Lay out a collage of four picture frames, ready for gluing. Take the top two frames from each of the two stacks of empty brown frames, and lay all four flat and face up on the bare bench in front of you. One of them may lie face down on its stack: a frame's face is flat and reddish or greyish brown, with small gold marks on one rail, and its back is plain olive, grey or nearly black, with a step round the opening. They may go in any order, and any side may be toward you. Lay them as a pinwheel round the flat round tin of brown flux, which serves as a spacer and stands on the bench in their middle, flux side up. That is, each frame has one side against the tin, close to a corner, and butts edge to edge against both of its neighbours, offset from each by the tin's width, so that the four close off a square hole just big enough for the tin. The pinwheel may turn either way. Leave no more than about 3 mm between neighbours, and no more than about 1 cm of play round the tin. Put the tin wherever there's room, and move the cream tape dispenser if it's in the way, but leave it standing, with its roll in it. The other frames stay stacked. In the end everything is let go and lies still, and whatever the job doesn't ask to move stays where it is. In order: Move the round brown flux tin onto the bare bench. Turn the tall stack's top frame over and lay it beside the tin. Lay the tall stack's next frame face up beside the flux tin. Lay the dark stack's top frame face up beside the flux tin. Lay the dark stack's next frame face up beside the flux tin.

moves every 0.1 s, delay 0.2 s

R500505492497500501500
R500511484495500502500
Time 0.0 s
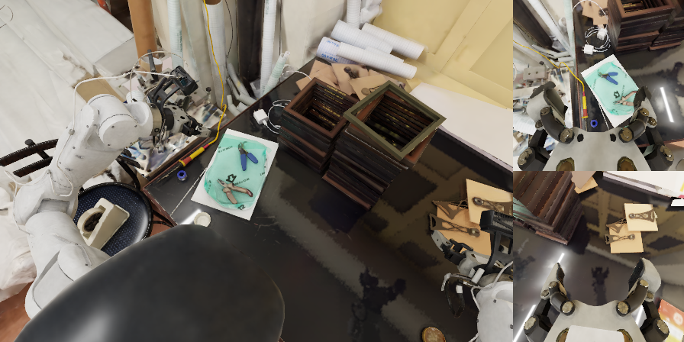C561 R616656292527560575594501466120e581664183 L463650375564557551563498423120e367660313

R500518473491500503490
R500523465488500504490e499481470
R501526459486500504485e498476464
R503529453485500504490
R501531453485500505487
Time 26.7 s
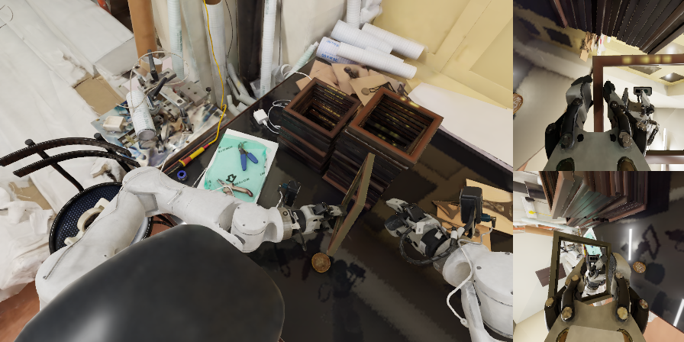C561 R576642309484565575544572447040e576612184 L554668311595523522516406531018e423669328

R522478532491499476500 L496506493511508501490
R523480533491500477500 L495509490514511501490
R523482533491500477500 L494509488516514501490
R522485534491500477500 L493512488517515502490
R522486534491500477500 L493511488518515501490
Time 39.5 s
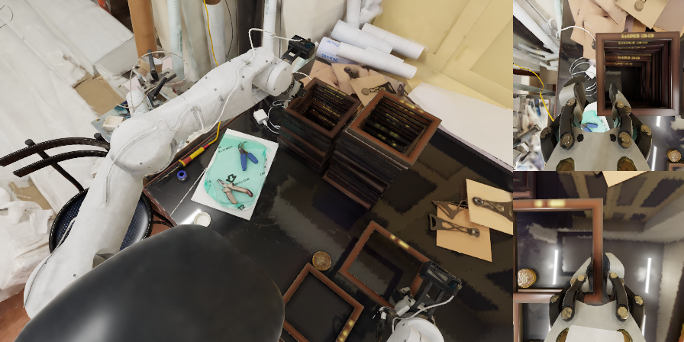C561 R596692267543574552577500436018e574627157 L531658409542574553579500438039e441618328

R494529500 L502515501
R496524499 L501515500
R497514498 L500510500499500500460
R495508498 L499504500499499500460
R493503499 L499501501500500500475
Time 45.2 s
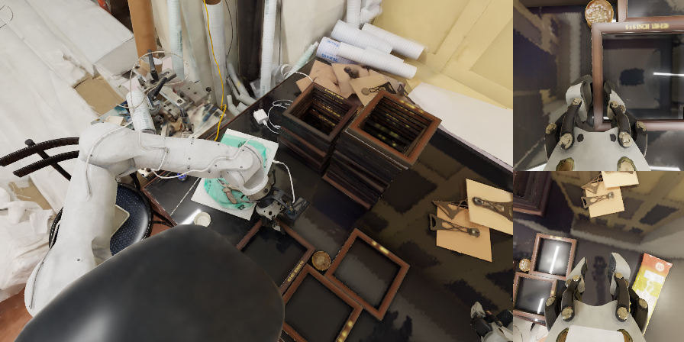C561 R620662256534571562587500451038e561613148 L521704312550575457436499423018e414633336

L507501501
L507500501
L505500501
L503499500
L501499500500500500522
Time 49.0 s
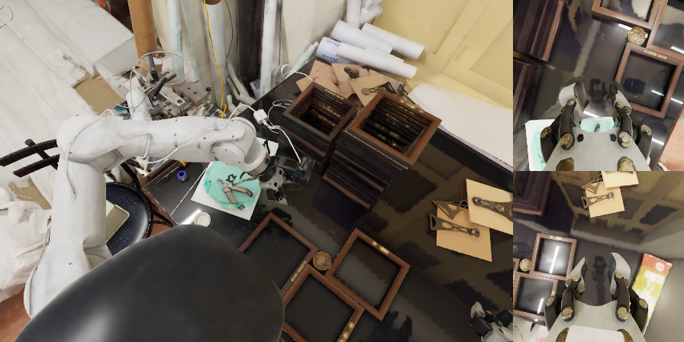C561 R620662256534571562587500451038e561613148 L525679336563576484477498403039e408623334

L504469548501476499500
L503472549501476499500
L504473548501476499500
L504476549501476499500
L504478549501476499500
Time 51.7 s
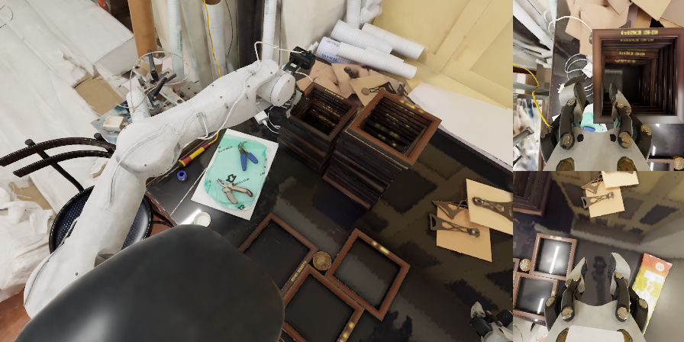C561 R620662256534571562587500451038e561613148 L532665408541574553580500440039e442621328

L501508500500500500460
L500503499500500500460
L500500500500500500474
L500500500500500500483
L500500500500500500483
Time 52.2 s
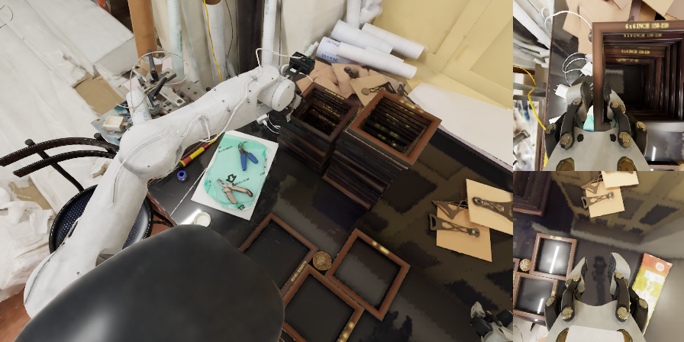C561 R620662256534571562587500451038e561613148 L532669408540574553580500440018e442622329

L500500500500500500483
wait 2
L499488498
L498477497
L497469496
L495469494
L496481496
L499492499
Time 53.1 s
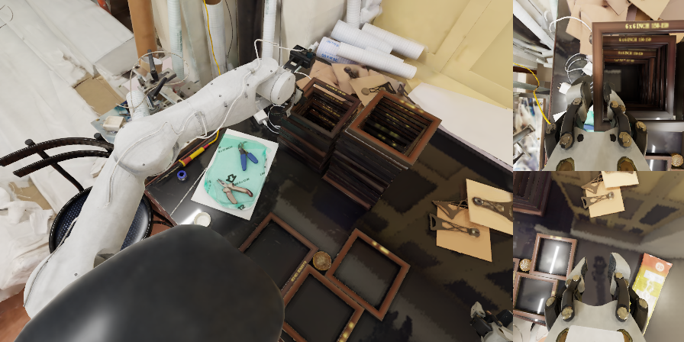C561 R620662256534571562587500451038e561613148 L530659406540575553580500440018e440619328

hold
hold
L492499493
L485499487
L475497479
L468497471
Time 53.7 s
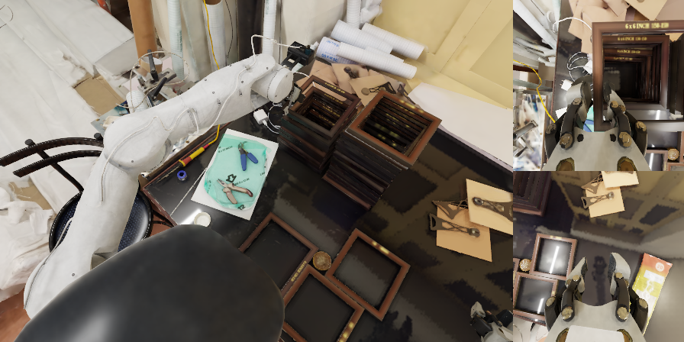C561 R620662256534571562587500451038e561613148 L527658403540575553580500440018e432616329

L462497465500502500490
L459497462
L458497461
L459497461
L463500458
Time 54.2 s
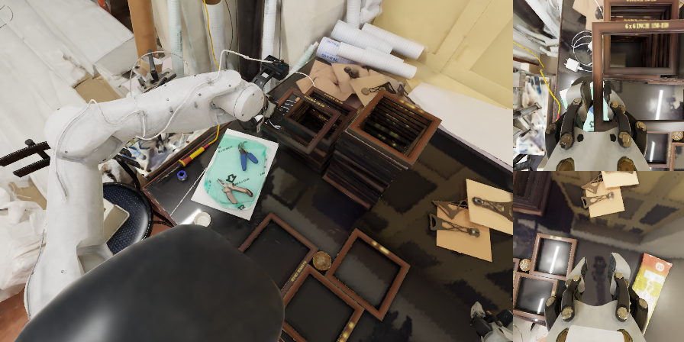C561 R620662256534571562587500451038e561613148 L507658386540575552580499440018e408613330

L467504455501502500490
L483512451
L496517449
L517522453500503501490
L530526460
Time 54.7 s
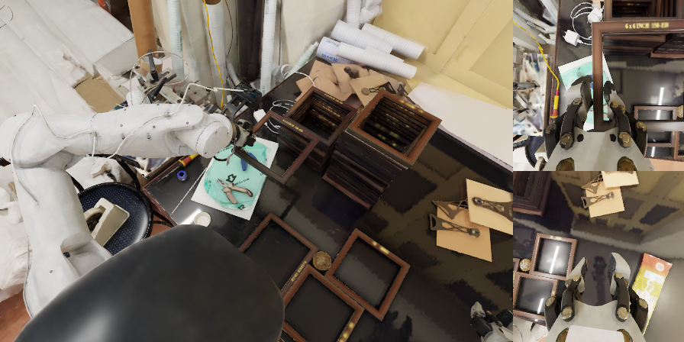C561 R620662256534571562587500451038e561613148 L496663361540575553579500439018e396611327

L540527468
L541524478503500501490e559462491
L541522483503501501490
L540521484
L531518486e541496495
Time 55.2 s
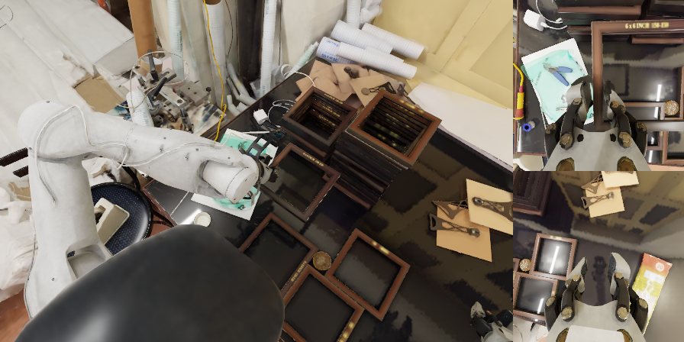C561 R620662256534571562587500451038e561613148 L514675347542575551578500437018e412603326

L524512489e532495492
L512504497
L505500500
L502499502
L502499501
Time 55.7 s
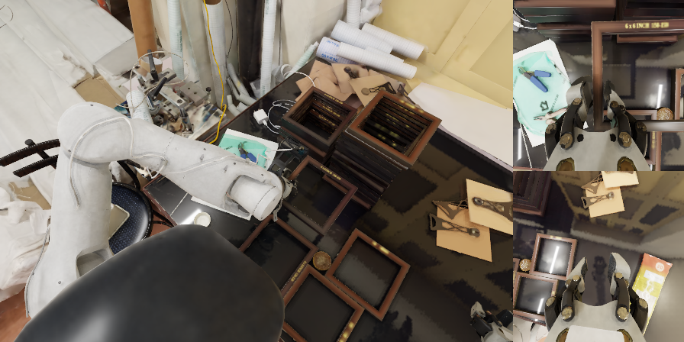C561 R620662256534571562587500451038e561613148 L523681343541575551578500437018e427601325

hold
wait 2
L507509497
L512519493
L515528488e527507496
L517529488e531505493
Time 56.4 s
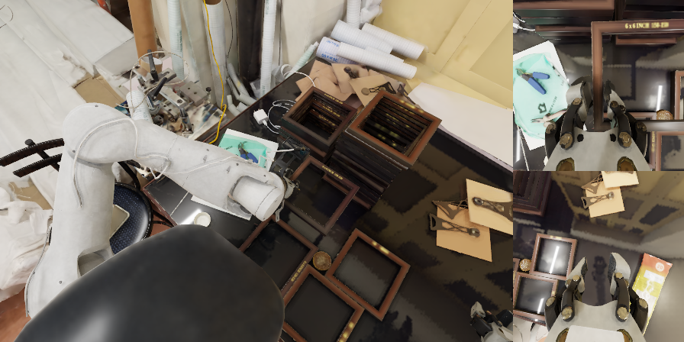C561 R620662256534571562587500451038e561613148 L526685342542575552578500437018e430603324

L518529490
L517530490
L513528491e525508492
L510524493e523502489
L504516498
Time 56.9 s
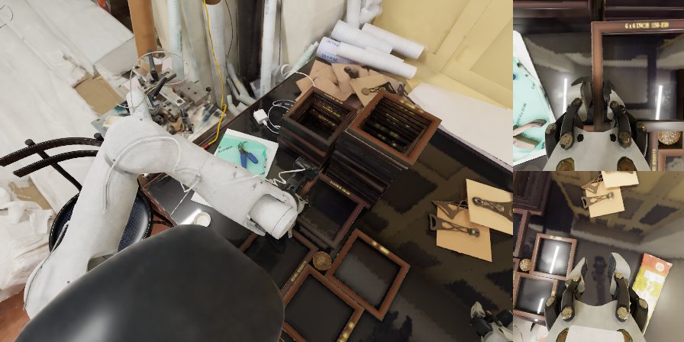C561 R620662256534571562587500451038e561613148 L535701336542575551578500437018e444608322

L500512498
L499508496e509492491
L499504493e510486486
L500498495
L499499494
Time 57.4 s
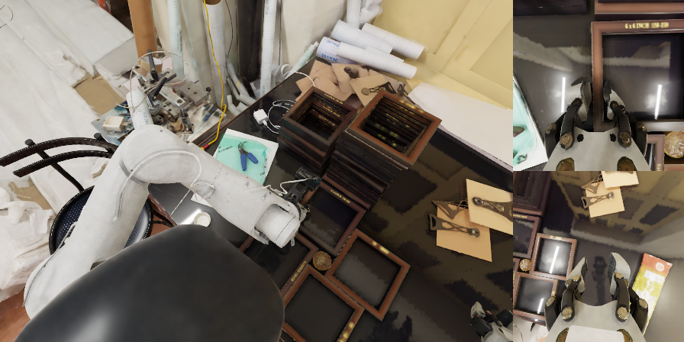C561 R620662256534571562587500451038e561613148 L536705334542575551578500437018e450608319

L499500496e505491491
L500499497e504491492
L500498500501501500523
L499500501500500500523
L499500501500500500518
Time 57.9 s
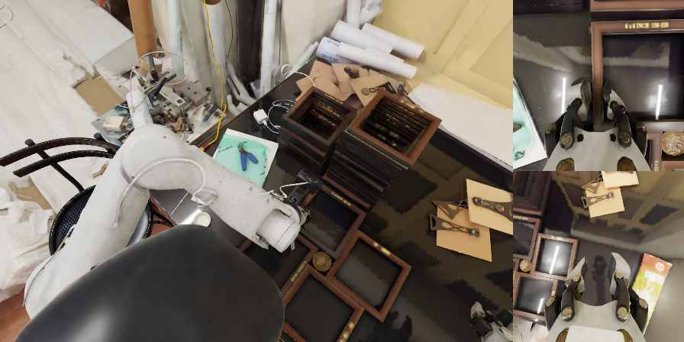C561 R620662256534571562587500451038e561613148 L536705332542575551577500437021e452605316

hold
hold
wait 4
L500491500
L500482500
L500473500e495474484
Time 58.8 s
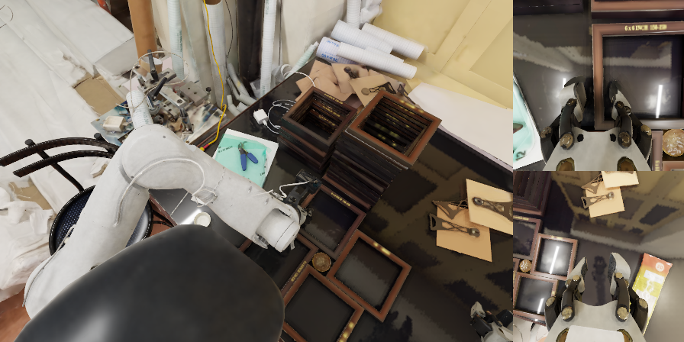C561 R620662256534571562587500451038e561613148 L535703332542575551578500437039e451602314

L499470500e494470480
L495465503
L492463503
L489461503
L488460503e477470480
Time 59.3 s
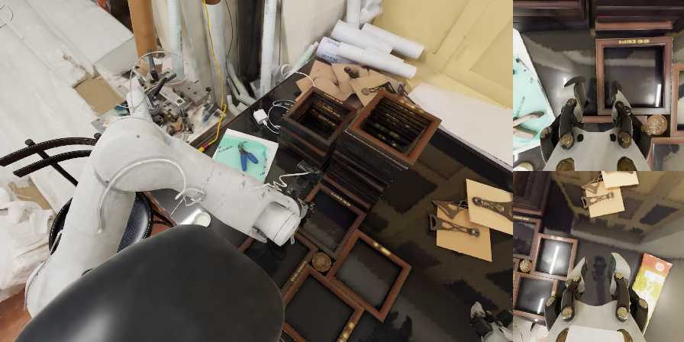C561 R620662256534571562587500451038e561613148 L533689333541575551578500437039e446592309

L489467503e482474478
L491473504
L495486502
L499495501
hold
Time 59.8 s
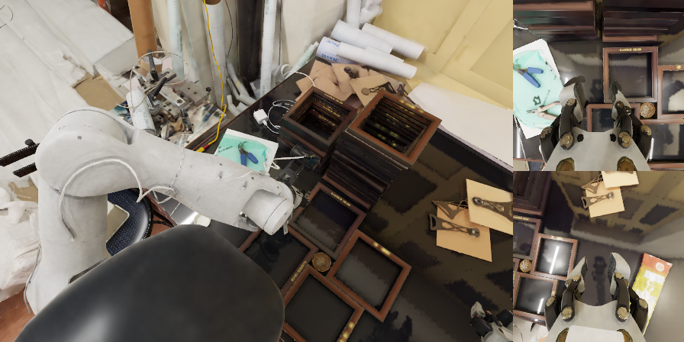C561 R620662256534571562587500451038e561613148 L528675334542575551577500437039e438582303

hold
hold
hold
hold
hold
